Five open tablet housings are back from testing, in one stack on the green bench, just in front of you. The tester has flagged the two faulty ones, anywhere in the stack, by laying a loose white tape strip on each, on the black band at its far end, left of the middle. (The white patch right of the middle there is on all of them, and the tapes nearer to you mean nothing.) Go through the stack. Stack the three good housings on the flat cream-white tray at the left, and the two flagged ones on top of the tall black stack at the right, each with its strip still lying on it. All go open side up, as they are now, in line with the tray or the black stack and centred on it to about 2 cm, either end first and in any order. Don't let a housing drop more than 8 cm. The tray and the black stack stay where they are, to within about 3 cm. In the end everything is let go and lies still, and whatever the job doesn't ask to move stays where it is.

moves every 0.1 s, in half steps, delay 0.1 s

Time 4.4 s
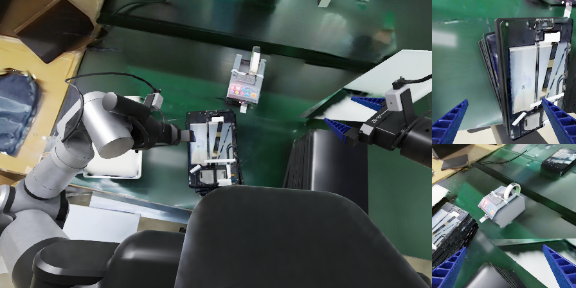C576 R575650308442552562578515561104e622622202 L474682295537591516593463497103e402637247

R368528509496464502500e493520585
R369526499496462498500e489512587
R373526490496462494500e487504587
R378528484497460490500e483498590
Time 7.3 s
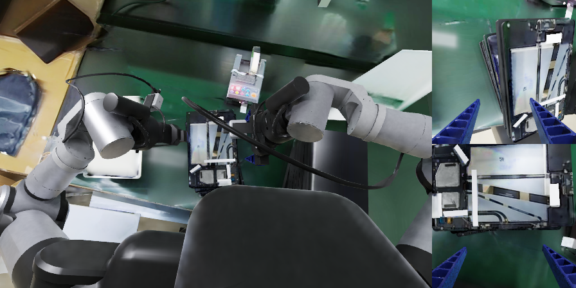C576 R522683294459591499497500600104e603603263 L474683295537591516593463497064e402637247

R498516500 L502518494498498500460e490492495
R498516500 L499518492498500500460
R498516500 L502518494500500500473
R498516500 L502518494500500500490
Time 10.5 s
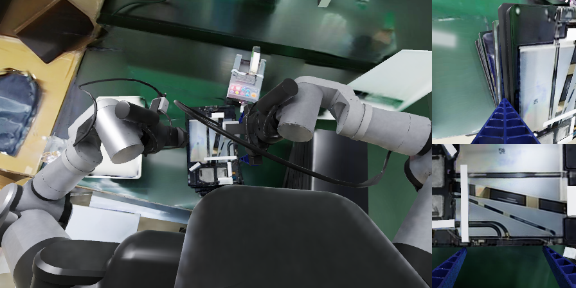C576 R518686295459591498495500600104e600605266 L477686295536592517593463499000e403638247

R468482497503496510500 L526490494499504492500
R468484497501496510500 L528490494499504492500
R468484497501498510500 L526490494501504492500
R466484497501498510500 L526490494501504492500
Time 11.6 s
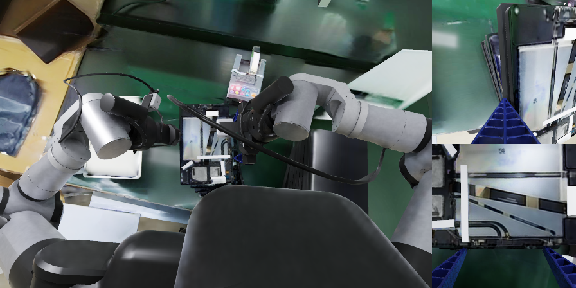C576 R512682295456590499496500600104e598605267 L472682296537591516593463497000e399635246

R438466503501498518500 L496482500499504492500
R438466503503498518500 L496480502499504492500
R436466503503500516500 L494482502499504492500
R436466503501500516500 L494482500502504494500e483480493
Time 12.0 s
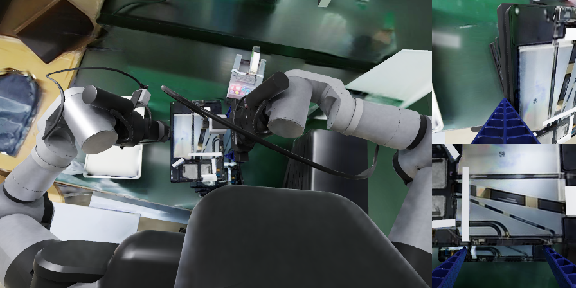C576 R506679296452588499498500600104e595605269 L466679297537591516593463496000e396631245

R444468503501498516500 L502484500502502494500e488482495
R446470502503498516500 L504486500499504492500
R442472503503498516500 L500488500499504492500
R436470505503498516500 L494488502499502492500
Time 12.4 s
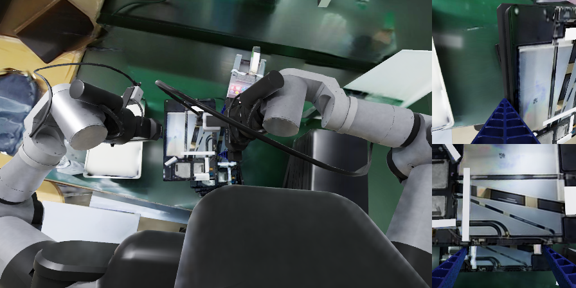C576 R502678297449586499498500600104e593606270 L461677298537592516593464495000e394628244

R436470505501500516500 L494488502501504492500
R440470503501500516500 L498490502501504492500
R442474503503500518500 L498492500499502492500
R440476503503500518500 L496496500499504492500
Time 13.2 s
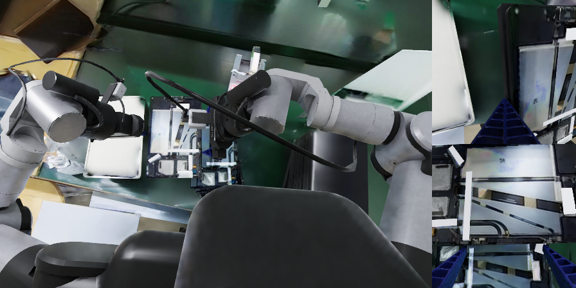C576 R490677299443582500500500600104e588609272 L450677300537592515593464494000e390625240

R440486501501500516500 L498504500499504492500
R448484500501500516500 L504502500499504492500
R448486502501500516500 L506502500499504492500
R444488503501500516500 L502504500499504492500
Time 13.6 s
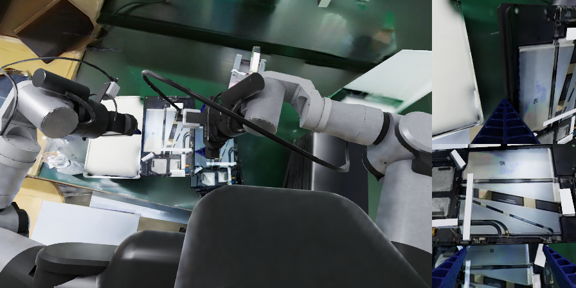C576 R485679300440580501501500600104e585612273 L445679302537592515593464493000e390625238

R442490501501500516500 L500506498499502492500
R448486500503498514500 L506504498499502490500
R448486500503498514500 L508504497499504490500
R446488502503500516500 L504506500499504490500
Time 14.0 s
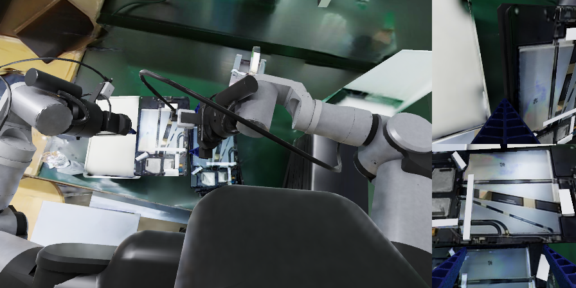C576 R480681300437578501501500600104e582615273 L440681303537592514593464492000e389624237

R444490501501500516500 L502508500499504492500
R450486500501500514500 L508506497499502492500
R450486500501500514500 L508504497499502492500
R444486501501500516500 L502506500499504492500
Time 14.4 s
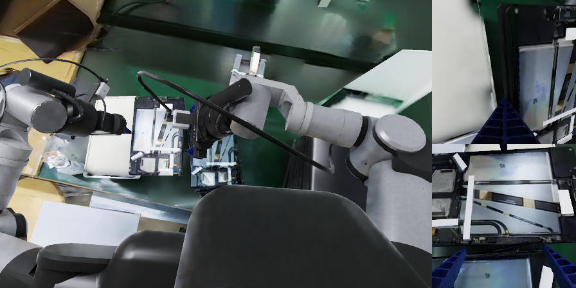C576 R476684301435576501502500600104e579617273 L435684304537592514593464492000e389625236

R442488503503500516500 L500508500499504490500
R450484500503500516500 L508506497497504490500
R450484500501500516500 L508506497497502490500
R448488500501500514500 L506508500499504492500
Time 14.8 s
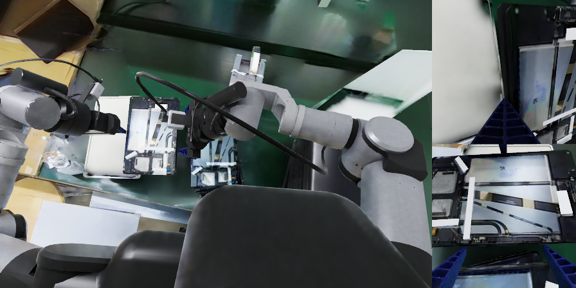C576 R472686302432573502503500600104e576620273 L431686304537592514593464491000e389625236

R444488501501500514500 L502508500499504492500
R450484500503500514500 L508506499499504490500
R450484500503500514500 L508506499499502490500
R448488500501500516500 L506508500499502490500
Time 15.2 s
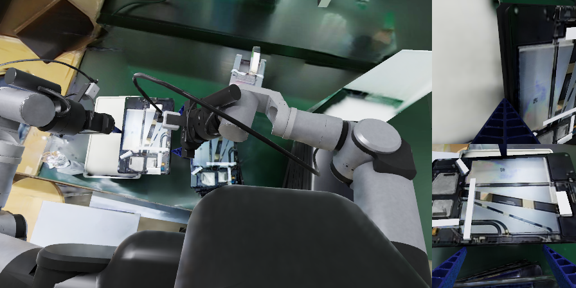C576 R466688302430571503504500600104e572623272 L426688305537592513593464490000e389625236

R446490500501500516500 L504510500499504492500
R454486500501500514500 L510506499499504490500
R452484500501500514500 L510506501499504490500
R450486500501500514500 L508508503499502492500
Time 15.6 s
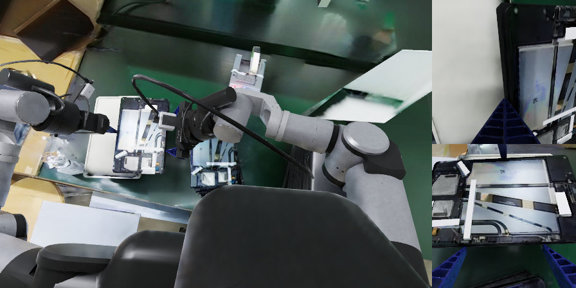C576 R462691303427569504504499600104e569625272 L422691306537592513593464489000e389625236

R448488500501500514500 L504510504499502492500
R452486500501500514500 L510508501499504492500
R452486498501500514500 L508508501499504492500
R450486498501502514500 L506508503499504490500
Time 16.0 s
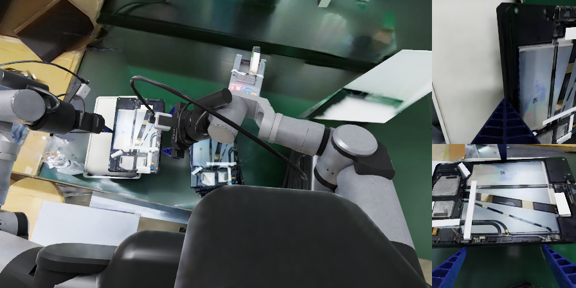C576 R458693304425566504505499600104e566628271 L418693307537592513593464489000e390625237

R446486498501502514500 L504510504499504490500
R454486498501500512500 L510508503499502492500
R454486498501500512500 L510508503499502492500
R450486498501500514500 L506510505499504492500
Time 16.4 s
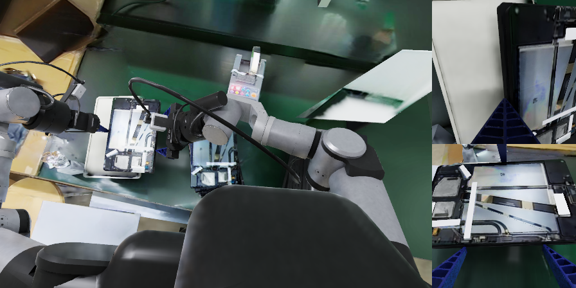C576 R453696304424564505506499600104e562630270 L413695308538592512592464488000e390625238

R446486498501500514500 L502510506499504492500
R452486498499500512500 L508508503501502492500
R454486496499500512500 L508508503501502492500
R450486496501502514500e472500498 L506510505499504490500
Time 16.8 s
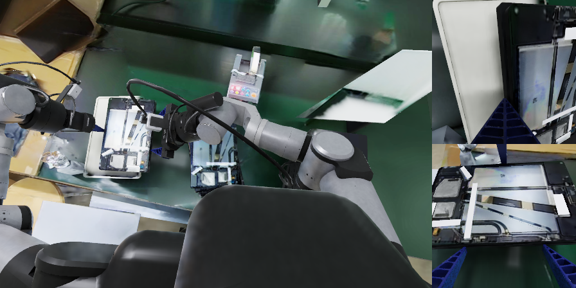C576 R449698305422562505506499600104e557632269 L409698309538592512592464488000e391625240

R448488496501502514500e468500497 L502510506499504492500
R456488498501500512500 L510508503499502492500
R465490495501500510500 L520512500499502492500
R471490494501500508500 L526514502499504492500
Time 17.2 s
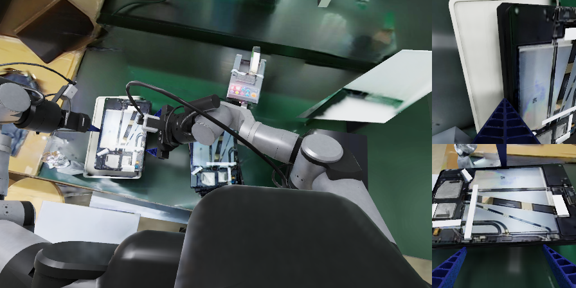C576 R445700306419559506507500600104e553633268 L405700310538592512592464487000e392626242

R477492494500500506500 L524514500499504492500
R480494496 L522512500500502494500
R484496495500498504500 L518510501
R490500495e492496503 L516510501500500496500
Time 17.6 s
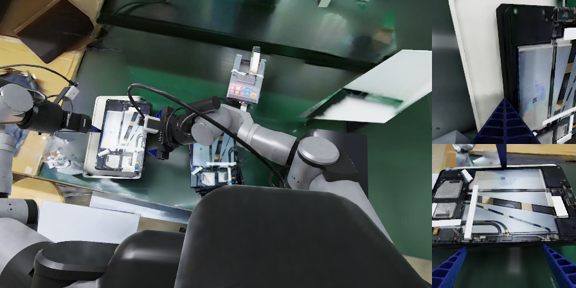C576 R444703306419559506507499600104e551634267 L404703310538592512592464487000e393627243

R494500495498500502500 L512508499
R500504496 L508506499500500498500
R504504498500500498500 L504502498
R510504497 L500500498
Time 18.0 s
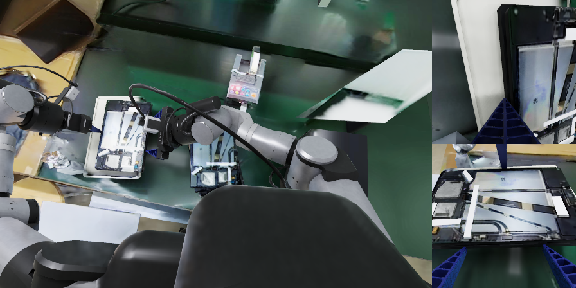C576 R444703306419558506508500600104e551634267 L404704310538592512592464488000e393627243

R514496499 L494494498
R514490499 L488488501
R508492499500502502460 L480492502500498502500
R502496500500504504460 L474498500500496506500
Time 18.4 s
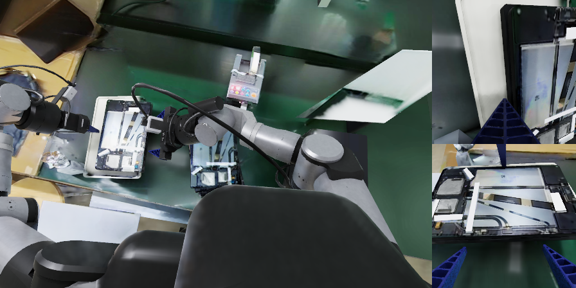C576 R446702306419559507508500600098e554633268 L402703310538592512592463488000e393626244

R500502500500506506460 L470502496500496506500
R500502498500508506460 L470504496500496506500
R502502498500506504460e510496503 L478504498
R502502498502504504460 L478502498500496506500
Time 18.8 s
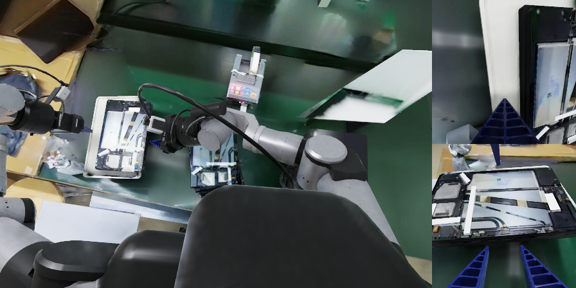C576 R446702306417555511513500599028e557634267 L396703310534593513594467490000e392625243

R502502502502506504472 L472502496500496506500
R502502498500506504489 L470504496500496506500
R502502498500506504500 L470504496500496506500
R500502498500504504500 L478502498500496506500
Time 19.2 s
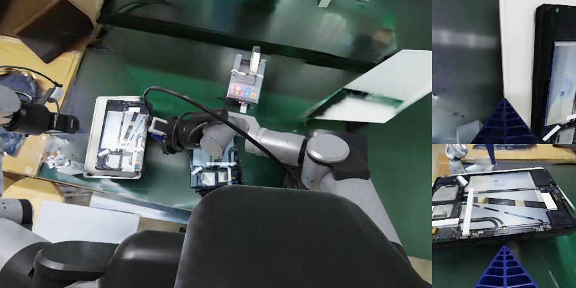C576 R447702306416552516518499598000e558634267 L391703310529595514596472493000e391624243

R500504498501508508500 L490512497
R502504502501514510500 L500524498
R504506498503516510500 L506528498
R502502498503514512500 L508524499
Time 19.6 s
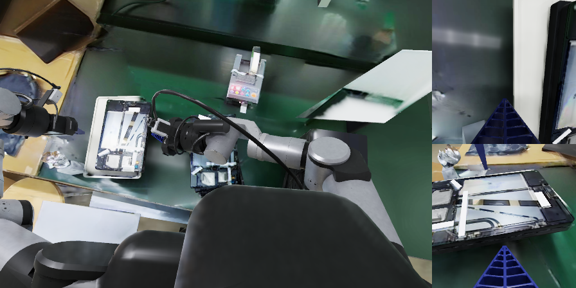C576 R447703307415548523525499597000e560636266 L389706310527595515596473494000e391625243

R494502497499510508500 L512512501
R486498501 L516504499
R476498502 L516502499
R474500504 L512502497
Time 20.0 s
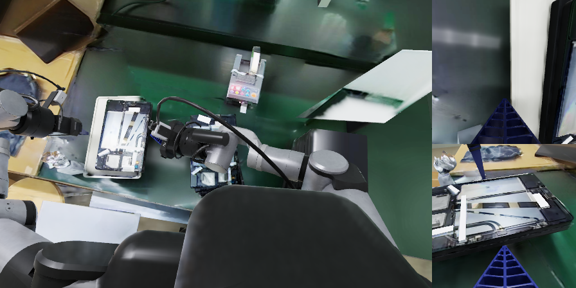C576 R445703307415544527530500595000e560642261 L391708310527595515596473494000e392626243

R482500501 L506502498
R482500501
R478500502
R472498500
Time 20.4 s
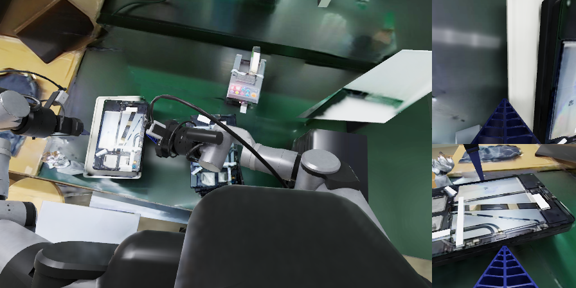C576 R441703307415544527531500595000e555642261 L392708310527595515596473494000e392626242

R474498500
R484500501
R492500501e491488509
R504496500e507494507 L496494500
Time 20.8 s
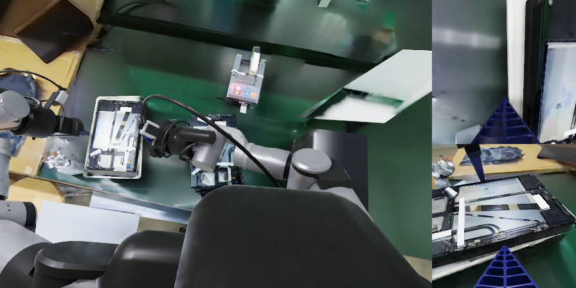C576 R437703308415544528531500595000e552641262 L392708310527595515596473494000e392626242

R512490497 L488488501
R518478499 L492462501
R520466498 L498440502
R526456496498490494540 L514432501
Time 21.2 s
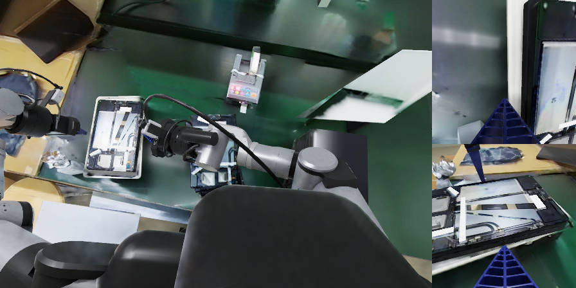C576 R441699308415545527530499595000e556638264 L391701310528595515596473494000e390623241

R534456493495480484540 L526434498
R552448496500480478540 L550436494500502498500
R563446489500486478540 L565442489
R567442483498488480540 L573446484500502496500
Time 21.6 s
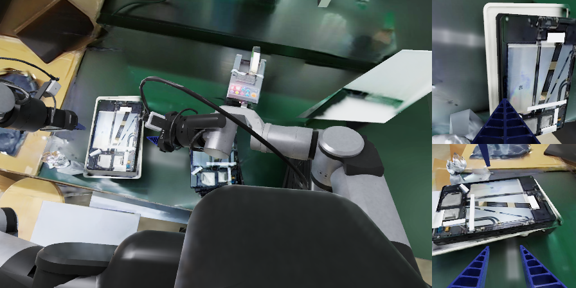C576 R449691306418555517520499598050e564627271 L399690309529595515596472495000e387619238

R565436485499488482540 L573444484
R567438487501488482530 L573444484502502496500
R565440487500488480516 L575444484
R565440485498488480505 L573444482500502496500
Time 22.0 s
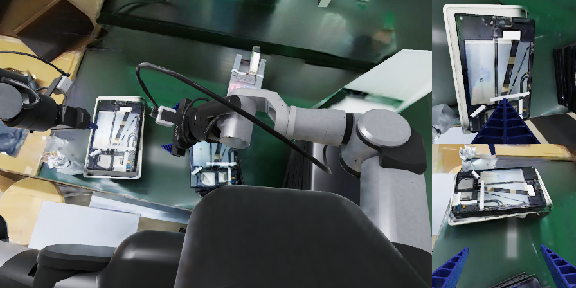C576 R464680304426566510513499599101e575614275 L414679306532593515595468495000e386617235

R565438489499490482500e538446501 L573444484
R569440488499490482500 L571444486500500496500
R567440487499488482500 L573442488
R567440489500488480500 L573442486502502498500
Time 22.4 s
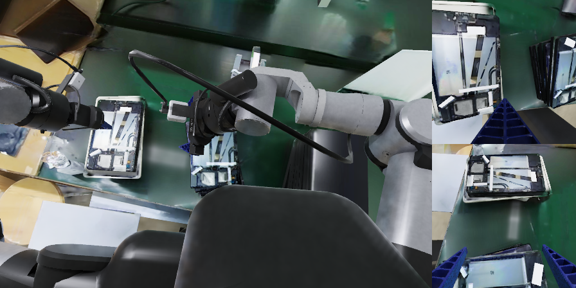C576 R478668301435576503505500600103e582602275 L429668302536592514593465496000e385614235

R567440490500490480500 L575442486504504496500e497468518
R538464495499494490500 L544466492e497474510
R510488499 L512490499
hold
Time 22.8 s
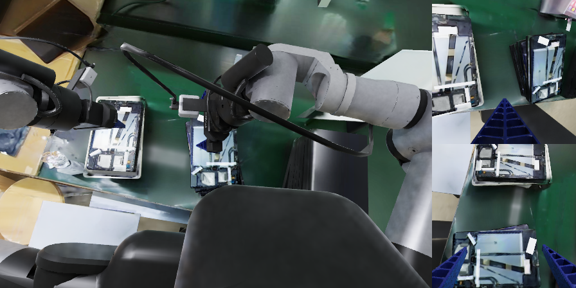C576 R488659299443582500499500600103e586593275 L441660300538591515592462494000e385610238

hold
hold
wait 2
R510508499496510498460 L508506497504510502540
R518514499492520499460 L518514497506520502540
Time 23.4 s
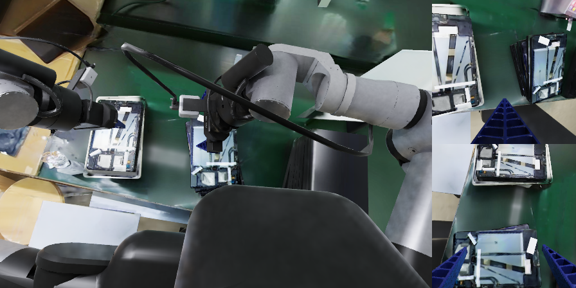C576 R488660299443582500501501600097e586594274 L441660300538591515593463493005e385610238

R520518498492520499460 L522516494506520500540
R520518496492520499460 L520516494508520499540
R520518498490522499460 L522518494508524501540
R518518499492518499460 L519518492506520500540
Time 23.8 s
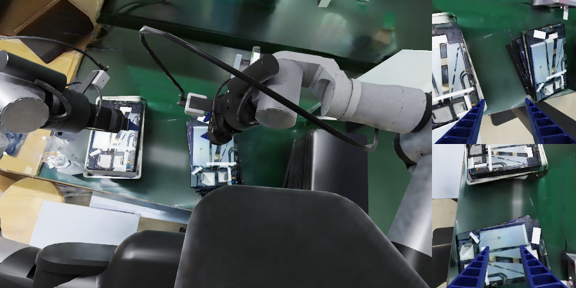C576 R492663298444583503516507598035e589594273 L444663300539591514591465477066e385612238

R520518498492520499473 L522516494508520499529
R522520496490524499490 L522518494508524501515
R520518498492520499500 L519518492506522500500
R518518499492518499500 L520516496508520499500
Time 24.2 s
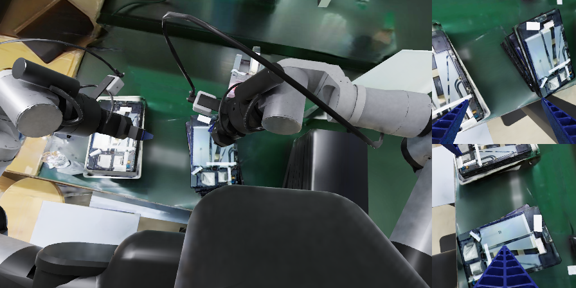C576 R496666298445584506531514594000e592594272 L448666299541590513586467461102e386615239

R520518498490522499500 L522518494508522501500
R520518498490520499500 L521516492506520500500
R520516498492520499500 L522514496506522500500
R522518498492522499500 L522518496508524501500
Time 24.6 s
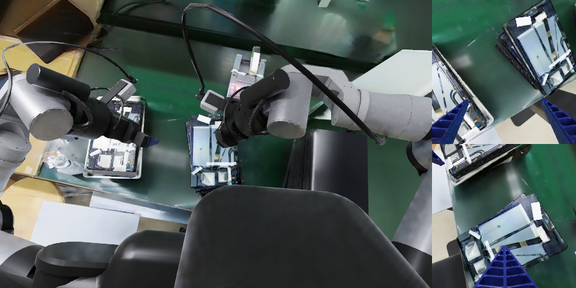C576 R500669298447585508544520588000e594595270 L452670298542590512579470447102e387617240

R520518496492520499500 L520516494508520499500
R520518496490520499500 L521516492508520499500
R520518498490522499500 L521518492508524501500
R518518499492520499500 L522516494506522500500
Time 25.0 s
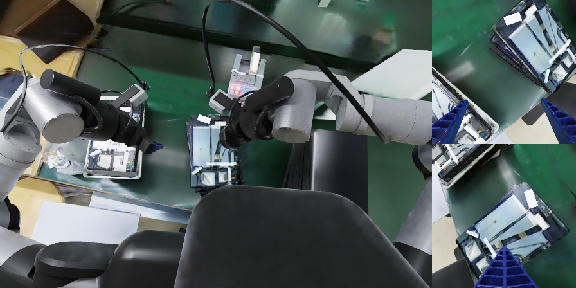C576 R504673297449586510557525578000e597595269 L456673297543590511570474433102e389620241

R518518497492520501500 L522516496506520500500
R522520498490522501500 L522518494508522501500
R520518498490520499500 L520516494506520500500
R520516498492520499500 L522514494506522500500
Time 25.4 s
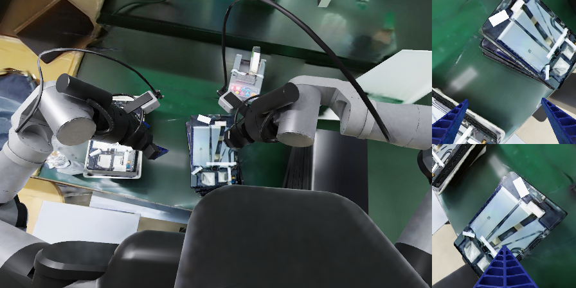C576 R508676297451587512568530567000e599596267 L460676296544589508558478422102e390622243

R522518498490522499500 L522518496508524499500
R520518496490520499500 L520516496508520499500
R518518499492522499500 L520516494508518501500
R522518498492522499500 L522516494508522501500
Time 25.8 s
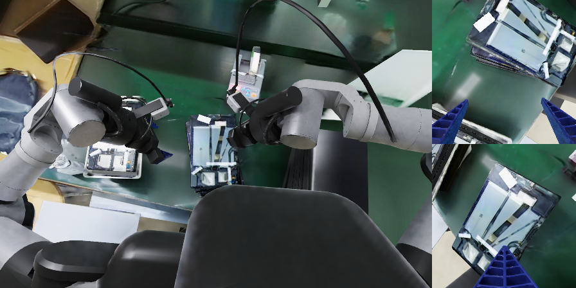C576 R513680296454588514579533551000e601597266 L464680295545589507544484412102e392625244

R520518496492518499500 L522514494506522500500
R518516499492518499500 L518514497506518500500
R516514499492518499500 L516514497506518500500
R516514499492518499500 L518514495506518500500
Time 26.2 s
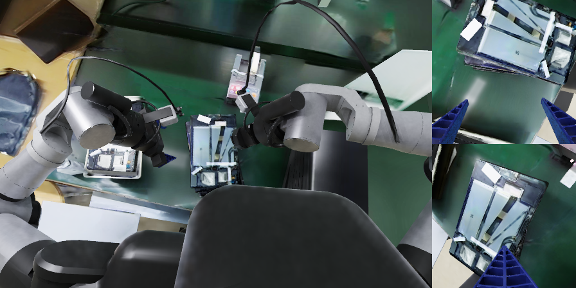C576 R516683296457589514585535540000e602598265 L468682294545589505532489406102e394627245

R514514499494514498500 L514512499504514500500
R514512499494512498500 L514510497504512500500
R514510501496512500500 L512510499504512500500
R514510501496512500500 L512510497504512500500
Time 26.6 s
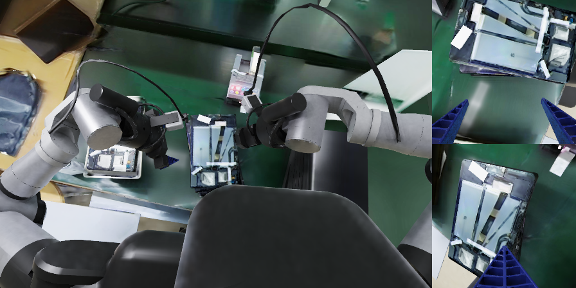C576 R518685295458590514588536530000e603599264 L470685293546589503522492403102e395628246

R510510499496512498500 L510508499504510500500
R508508499496510498500 L510508497504508500500
R508508497496508500500 L508506497502508500500
R508508497496506500500 L508504497502506500500
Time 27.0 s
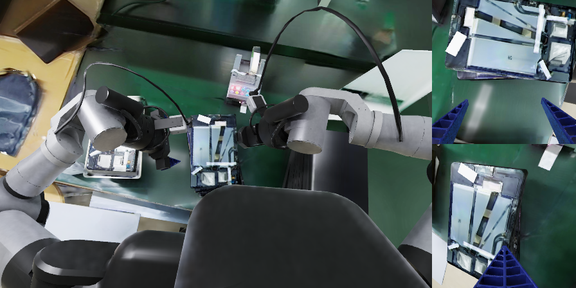C576 R520687295460590514590537522000e604599263 L472686293546589503515495401102e396629247

R506506500496506500500 L506504500502506500500
R506506502498506500500 L506506498502506500500
R506506500498506498500 L508506497502506500500
R506506500498506498500 L506506498502506500500
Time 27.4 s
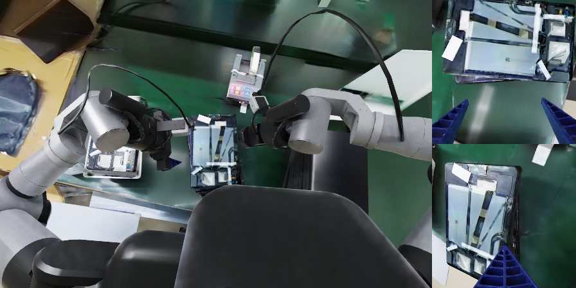C576 R521688295460591514591537518000e604600263 L473687293546589502511497401102e397630247

R506504500498506500500 L506504500502506500500
R506506500498506500500 L506504500500506500500
R506506500498506500500 L506504500500506500500
R506506500498506500500 L506506498502506500500
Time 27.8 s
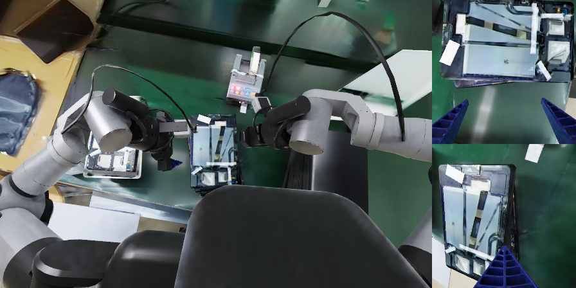C576 R523689295461591514592537513000e605600263 L475688293546589501506498400102e397631248

R506506502498506500500 L506506498502506500500
R506506500498506498500 L506504498502506500500
R506504502498506498500 L506504498
R504504500 L506504498500504500500
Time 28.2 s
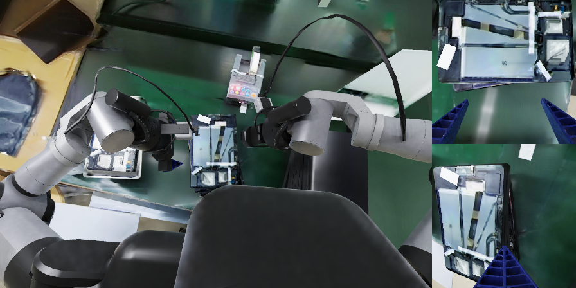C576 R524689295462591514593537509000e605600262 L475689292546589501503500400102e398631248

L504502498
hold
hold
hold
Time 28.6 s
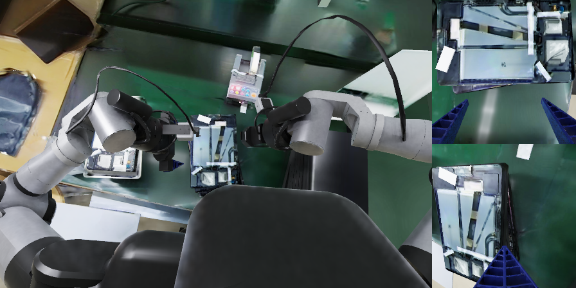C576 R524690295463592514593537508000e605601262 L476689292546589500501500400102e398631249

R500512500 L500512500
R496524500 L502524498
R496522500 L502524498
R496522500 L500526496
R496526500 L500528498500498500500
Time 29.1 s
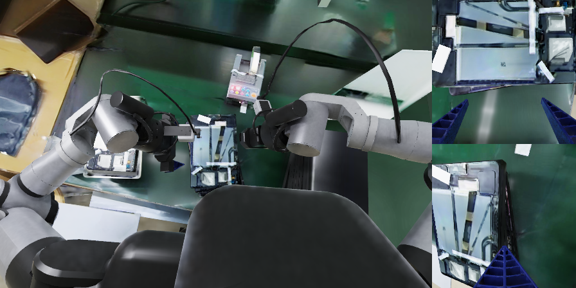C576 R523693295463592514593536508000e604603263 L476693292546589500501500400102e399633248

R496524498 L502524496
R498520500 L502522496
R496522502 L502524498
R496524500 L502526498
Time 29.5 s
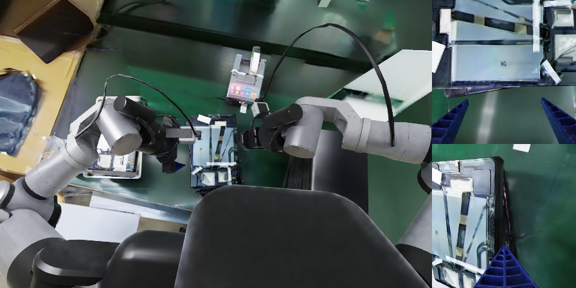C576 R523698295463592514593536508000e603605263 L476697292546589501502500400102e400635247

R496520500 L504522498
R490514499 L510516497
R484508499 L516510499
R478498500500498504500 L520500500500500498500
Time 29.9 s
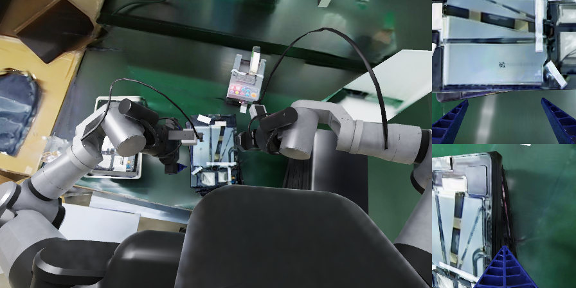C576 R520702295463592514593537508000e601608264 L478701292546589501502500400102e401637247

R478492500500498506500 L520494500502500496500
R482492501 L514496499
R476488500500498506500 L520492498502500494500
R468486501501498510500 L526490498501500492500
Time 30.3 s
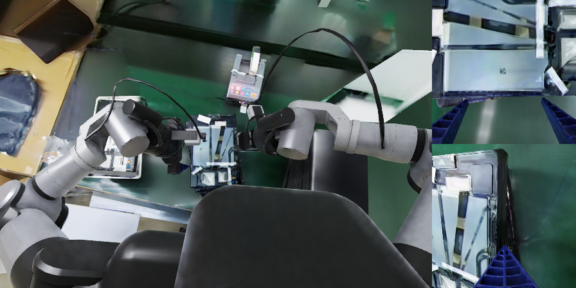C576 R520702294462592514593537508000e601608264 L479701292546589501502500400103e402637247

R464484501503498510500 L530488498501500492500
R466480499503498510500 L528484498501502492500
R466476499503496510500 L528480498501502490500
R466462499501496510500 L526468498501502490500
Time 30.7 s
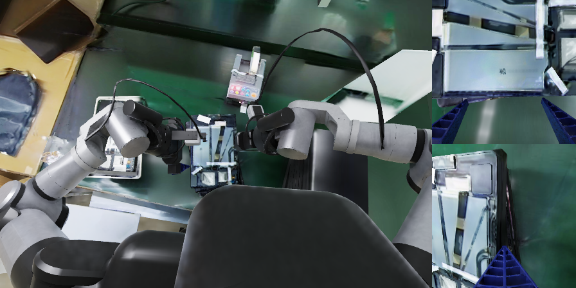C576 R520702295462592514593537508000e601608264 L479701292545589501502501400103e402637247

R466452499501496510500 L526456498501502492500
R468444501503496510500 L526446498501502492500
R472442498503498508500 L528442498501502492500
R470456498503498508500 L528460500501502492500
